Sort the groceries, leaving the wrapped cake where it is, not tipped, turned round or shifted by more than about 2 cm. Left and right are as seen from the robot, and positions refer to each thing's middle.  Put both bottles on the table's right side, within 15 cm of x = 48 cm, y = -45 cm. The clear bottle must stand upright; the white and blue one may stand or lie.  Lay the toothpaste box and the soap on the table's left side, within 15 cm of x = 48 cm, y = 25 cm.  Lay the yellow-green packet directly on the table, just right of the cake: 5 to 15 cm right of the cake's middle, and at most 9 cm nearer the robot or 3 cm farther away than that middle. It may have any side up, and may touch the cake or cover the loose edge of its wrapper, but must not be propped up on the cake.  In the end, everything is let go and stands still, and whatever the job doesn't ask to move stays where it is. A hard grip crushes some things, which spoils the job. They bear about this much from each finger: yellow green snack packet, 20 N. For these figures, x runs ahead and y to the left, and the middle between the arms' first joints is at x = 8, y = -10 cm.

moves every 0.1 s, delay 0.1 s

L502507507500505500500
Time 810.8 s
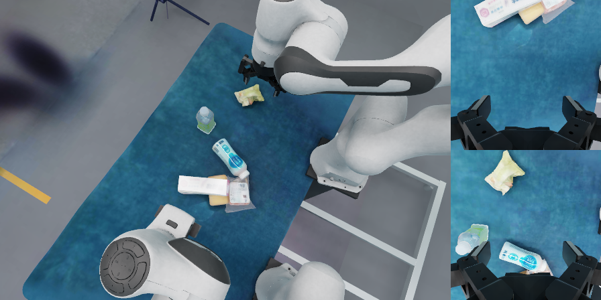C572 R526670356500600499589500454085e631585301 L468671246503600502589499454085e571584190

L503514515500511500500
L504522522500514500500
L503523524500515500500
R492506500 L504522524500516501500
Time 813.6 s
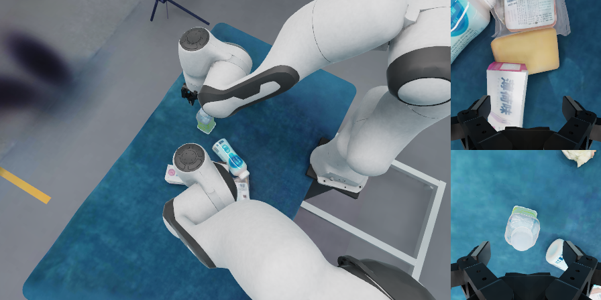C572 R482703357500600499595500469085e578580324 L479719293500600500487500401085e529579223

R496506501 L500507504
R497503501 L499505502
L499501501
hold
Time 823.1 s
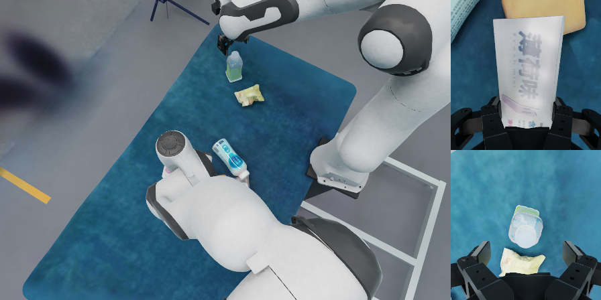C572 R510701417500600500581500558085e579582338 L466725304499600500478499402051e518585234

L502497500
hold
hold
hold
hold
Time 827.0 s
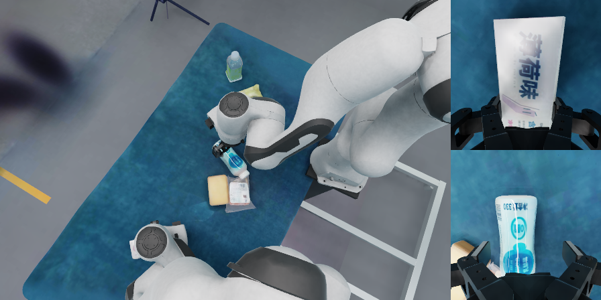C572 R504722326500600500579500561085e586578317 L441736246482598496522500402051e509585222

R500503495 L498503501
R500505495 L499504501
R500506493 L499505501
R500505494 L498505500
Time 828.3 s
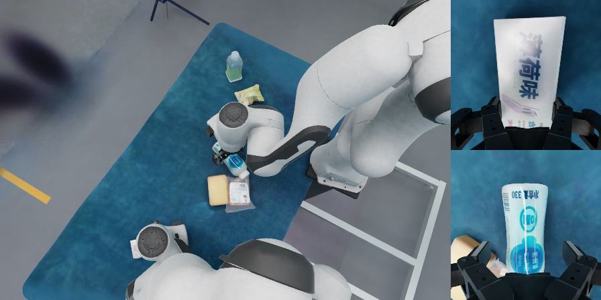C572 R504725321500600500579500561085e582578317 L440739246481598496522500402051e507586225

hold
hold
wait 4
R501511499500500500494 L499501500500499500525
R501521497500500499494 L499501500500499500525
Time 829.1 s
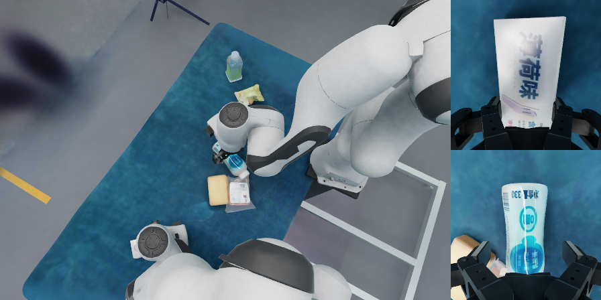C572 R504726321500600500579500561084e581579317 L440739246481598496522500402051e507586225

R499529497 L499501500499500500525
R497528499 L499501501500500500519
R497520502 L500500501500500500511
R499515501
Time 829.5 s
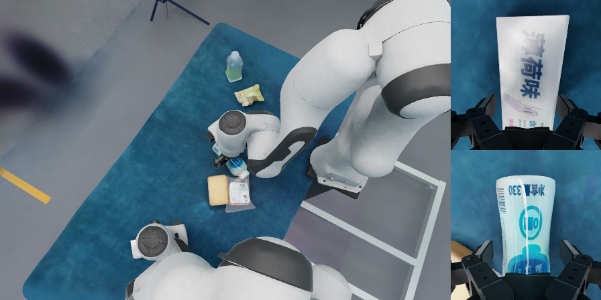C572 R505736320501600500579499561079e571582320 L440739246481598496522500402074e507586225

R498506500500500501460 L500494500500500500509
R498502499500499501460 L500487500500500500509
R499501500500500500460 L501477500500500498507
R500501501500500500460 L503472499500500496500
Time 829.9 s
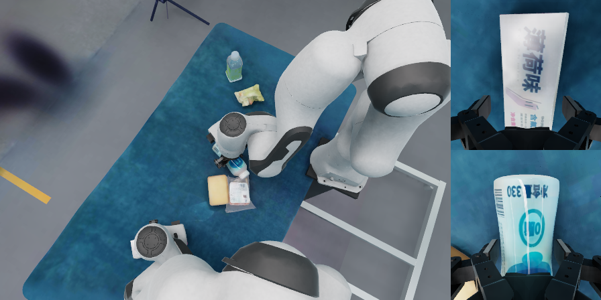C572 R504738320500600500579500561063e568583322 L439736246481598496522500403085e509585223

R500501501500500500460 L503475500502500492500
R500501501500500500460 L503481500503500488500
R500501501500500500460 L503491502503500487500
L501496502502501489500
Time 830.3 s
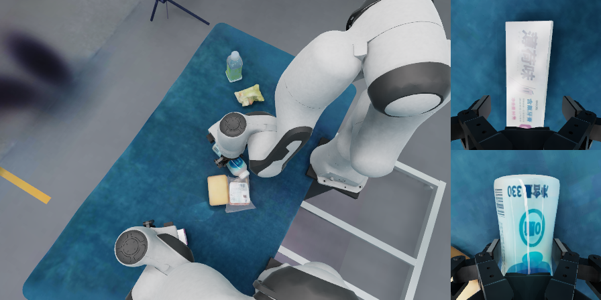C572 R504738320500600500579500561060e568583322 L440727246493600498523500403085e516581217

R500495500 L501499502501501494500
R500488500
R500479500
R499476500
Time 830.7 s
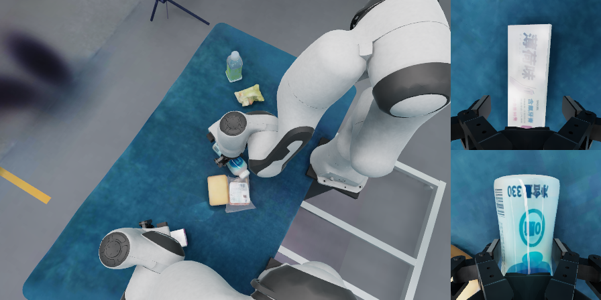C572 R504736320500600500579500561060e570582321 L440726246500600500522500403085e516581217

R500480499
R500488499
R500490499
R500490500
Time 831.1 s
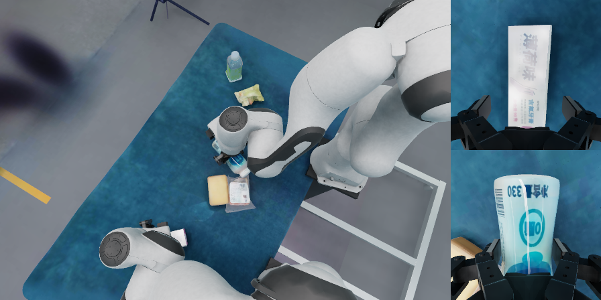C572 R504729320500600500579500561060e578579318 L440726246500600500522500402085e516581217

R499489500
R500490499
R500491498
R499491498
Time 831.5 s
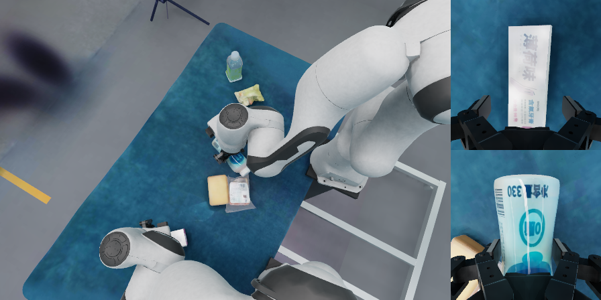C572 R504726321500600500579500561060e582578317 L440726246500600500522500402085e516581217

R499491499
R499495499
R499497499
R499499498
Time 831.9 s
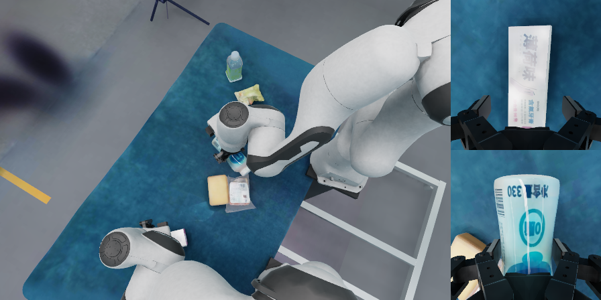C572 R504724321500600500579500561060e585578316 L441726246500600500522500402085e516581217

R499499498
R499499499
R499499499
R499499499
R499499499
R499498499
R499498499
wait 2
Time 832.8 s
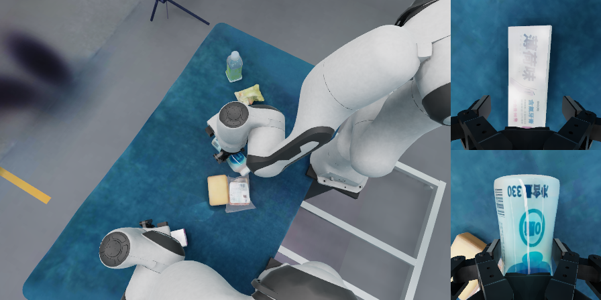C572 R504723320500600500579500561060e585578316 L441726246500600500522500402085e516581217

hold
hold
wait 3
R502500504500506500490
R505500509500512500490
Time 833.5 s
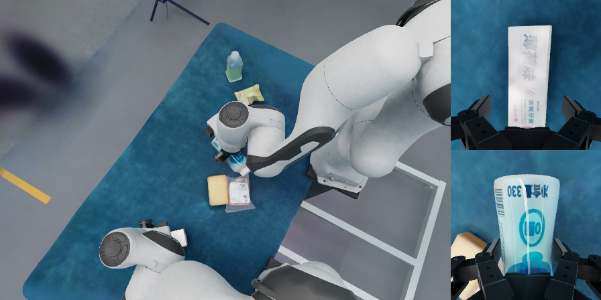C572 R504723320500600500580500560060e585578316 L441726246500600500522500402085e516581217

R508500513500516500490
R510500514500519500490
R509500513500519500490
R509501513501518500490
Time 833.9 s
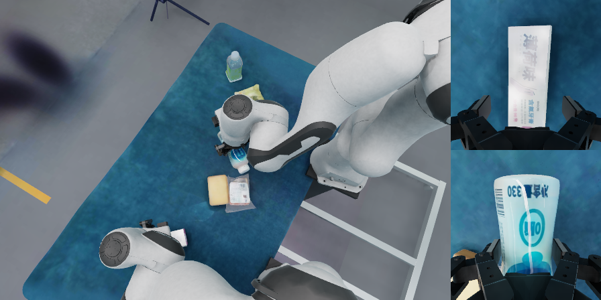C572 R507723325500600499593500538060e587578316 L441726246500600500522500402085e516581217

R508501514501518500490
R508501514501519500490
R508501514500519501490 L508501504500494500500
R509502513500518501490 L516501508500488500500
